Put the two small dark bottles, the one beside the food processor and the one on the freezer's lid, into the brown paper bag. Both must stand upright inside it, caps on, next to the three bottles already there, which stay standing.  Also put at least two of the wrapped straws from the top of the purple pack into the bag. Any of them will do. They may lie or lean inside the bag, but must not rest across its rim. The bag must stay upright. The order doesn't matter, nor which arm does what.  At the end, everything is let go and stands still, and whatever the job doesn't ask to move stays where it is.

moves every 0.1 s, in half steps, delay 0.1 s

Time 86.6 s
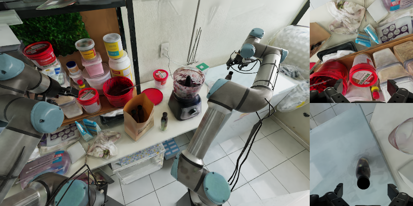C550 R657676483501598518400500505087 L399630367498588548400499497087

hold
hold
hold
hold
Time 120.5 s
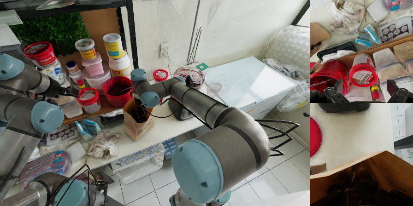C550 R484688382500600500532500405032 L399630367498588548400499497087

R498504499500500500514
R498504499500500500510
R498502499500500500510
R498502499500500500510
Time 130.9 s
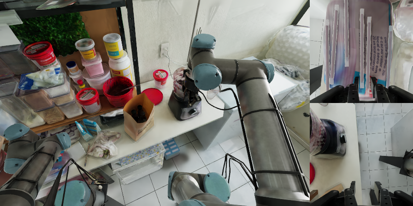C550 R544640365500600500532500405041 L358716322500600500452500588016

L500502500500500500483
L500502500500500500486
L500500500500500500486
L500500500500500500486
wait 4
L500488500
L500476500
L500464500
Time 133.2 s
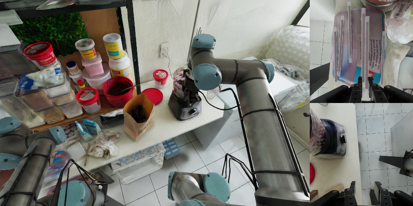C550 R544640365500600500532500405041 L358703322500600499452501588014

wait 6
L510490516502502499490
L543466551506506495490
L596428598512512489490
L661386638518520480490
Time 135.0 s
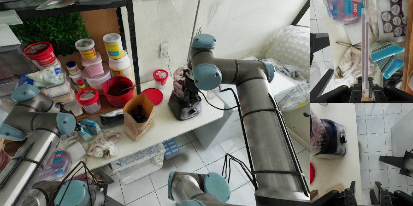C550 R544640365500600500532500405041 L405670348523597510469497595014

L655394484499518477490
L613422484499514483490
L569452485499508489490
L536474490500504494490
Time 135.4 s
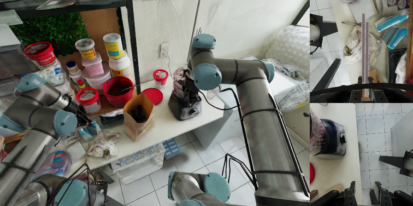C550 R544640365500600500532500405041 L423658347532594508476500597014

L518488495
L509494498
L504498499
hold
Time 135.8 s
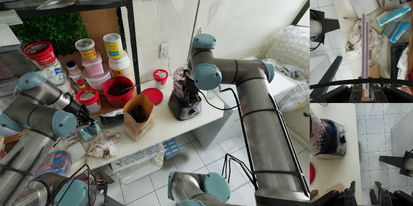C550 R544640365500600500532500405041 L425657346534594508477500597014

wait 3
L502500507
L511496524504496501490
L527488550510488501490
L547476579517480499490
L570464607525472495490
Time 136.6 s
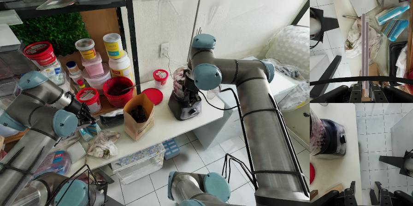C550 R544640365500600500532500405041 L427656349533594511474498597014

L595448627531466488490
L621432641535460481490
L644416646538454472490
L665402639537452461490
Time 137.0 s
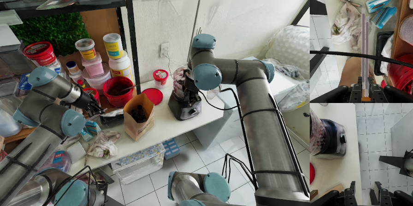C550 R544640365500600500532500405041 L439649365535589528460487591014

L679390627536452450490
L686382610532454443490
L682378588527458437490
L672382566521462437490
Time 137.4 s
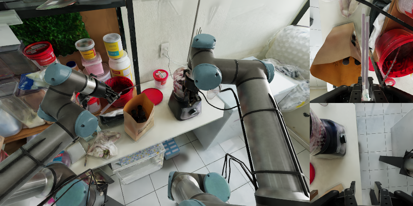C550 R544640365500600500532500405041 L460636380544576548440485579014

L653392546516470440490
L627408530512476447490
L593432518508484459490
L560454510504490472490
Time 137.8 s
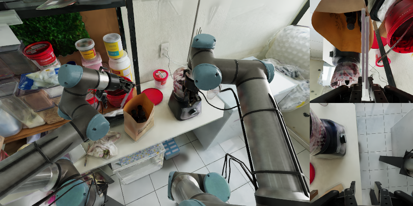C550 R544640365500600500532500405041 L478624385554560559429496570014

L534474506503494484490
L518488503500496492490
L508494502
L503498503
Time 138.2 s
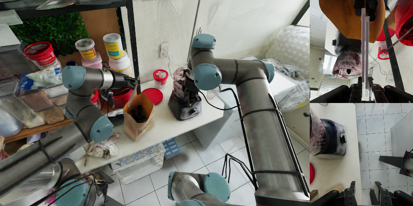C550 R544640365500600500532500405041 L482621386556556560427500568014

hold
hold
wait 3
L511572518490494514490
L526724545472478544490
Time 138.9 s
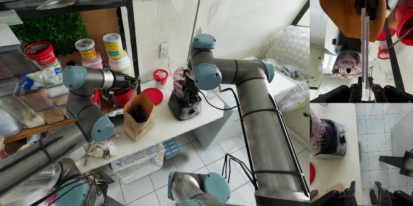C550 R544640365500600500532500405041 L482621386556556561426501568014

L527720544473480542490
L520836546465468569490
L510766528473476556490
L499762518476476558490
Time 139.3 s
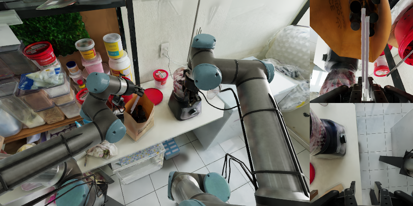C550 R544640365500600500532500405041 L485652392536573557420493560014

L494682507485484542490
L493620502489490528490
L494568498495496517490
L494536498497498510490
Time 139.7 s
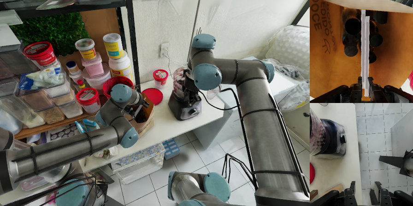C550 R544640365500600500532500405041 L485672394520581554419483555014

L497518497
L497510497
L499506498
hold
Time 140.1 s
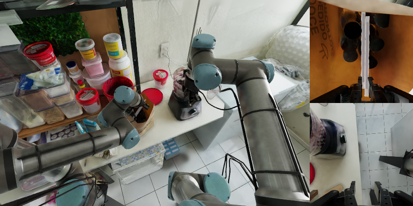C550 R544640365500600500532500405041 L485674393518582554419481555014

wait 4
L500500500
L500502500
L500504500
L500506500
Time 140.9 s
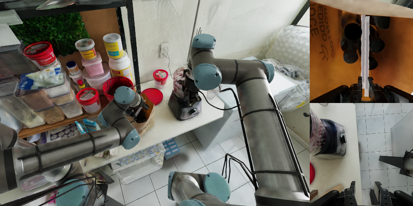C550 R544640365500600500532500405041 L485675393518582554419481555014

L498508499
L498508499
L498510499
L500510500
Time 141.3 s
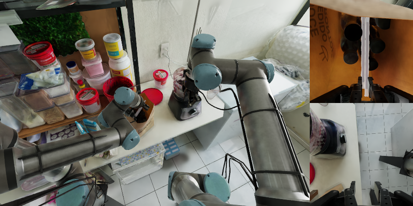C550 R544640365500600500532500405041 L484676393518582554419482555014

L500510500
L500510500
L500510500
L498508499
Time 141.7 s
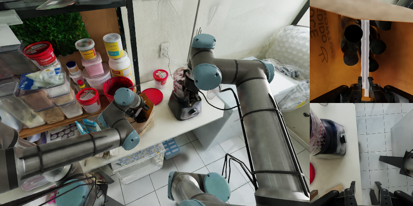C550 R544640365500600500532500405041 L484677393518582554419482555014

L498506499500500500514
L500504500500500500512
L500504500500500500512
L500502500500500500512
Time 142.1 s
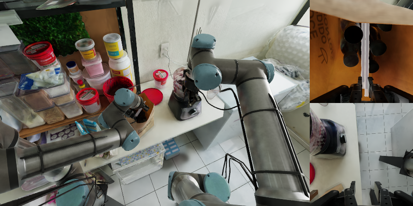C550 R544640365500600500532500405041 L484677393518582554419482555015

L499502502500500500510
hold
hold
hold
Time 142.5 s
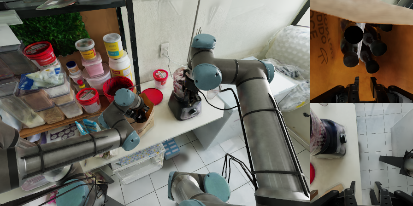C550 R544640365500600500532500405041 L484678393518582554419482555026

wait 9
L501486496496502499500
L501454490491506495500
L498406479484512491500
L491356462479518485500
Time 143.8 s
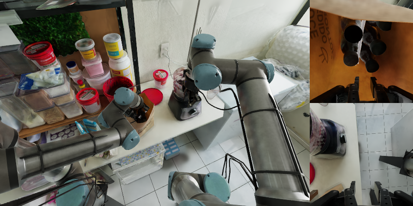C550 R544640365500600500532500405041 L484675393520583552419484557026

L479320446474522482500
L472312435474522482500
L470336439480518484500
L476384453485512487500
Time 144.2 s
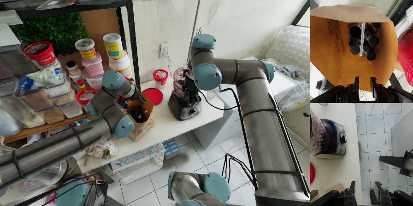C550 R544640365500600500532500405041 L482654387530586541424495565026

L483428468492508493500
L491462483495504496500
L495482490
L497492495
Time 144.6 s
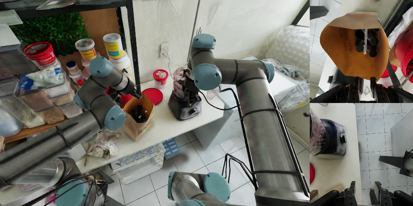C550 R544640365500600500532500405041 L481646383534587537426500567026

L499496498
hold
hold
hold
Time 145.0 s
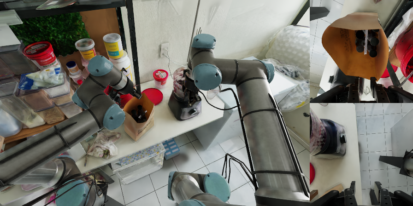C550 R544640365500600500532500405041 L480645383534587536426501567026

hold
hold
hold
hold
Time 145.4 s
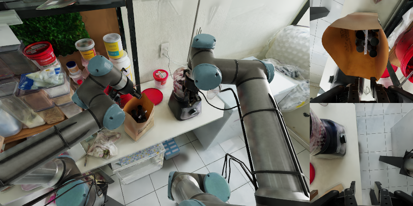C550 R544640365500600500532500405042 L480645383534587536426501567026

hold
hold
hold
hold
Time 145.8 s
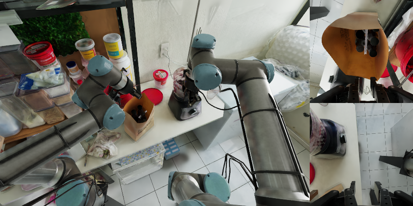C550 R544640365500600500532500405042 L480645383534587537426500567026

hold
hold
hold
hold
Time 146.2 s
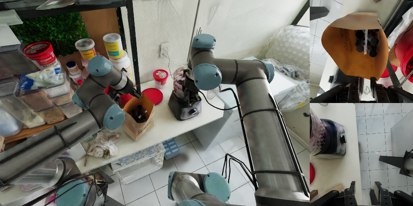C550 R544640365500600500532500405042 L480645383534587537426500567026

done
